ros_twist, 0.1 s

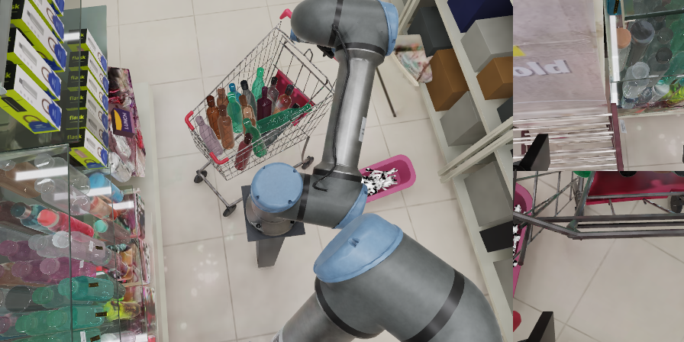R -363 -904 -244, 0 1 -100, 54 -84 0, 87. L 371 303 436, 48 0 -88, -3 -100 -2, 88. Camera 78 -1 1015, -5 -35 -94, -99 13 0

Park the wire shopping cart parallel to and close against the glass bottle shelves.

right_twist: {linear: {x: -0.007, y: -0.014, z: 0.000}, angular: {x: 0.01, y: -0.01, z: 0.05}}
right_gripper: {position: 0.088}
left_twist: {linear: {x: 0.000, y: 0.000, z: 0.000}, angular: {x: 0.00, y: 0.00, z: 0.00}}
left_gripper: {position: 0.088}
